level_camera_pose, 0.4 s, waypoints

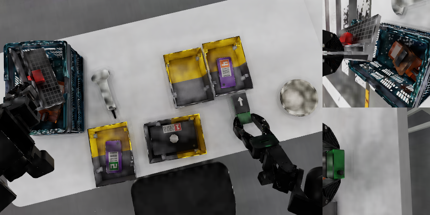R 300 810 53, -16 69 70, -98 1 -22, 50. L -355 555 113, -35 73 59, -91 -11 -41, 5. Camera 853, -1 99 12, 100 1 0
R575703263484569570402501478050 L411639278465573559409489459005

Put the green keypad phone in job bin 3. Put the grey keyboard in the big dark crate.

R575703263486569571402500479007 L399646278464573558410488459000
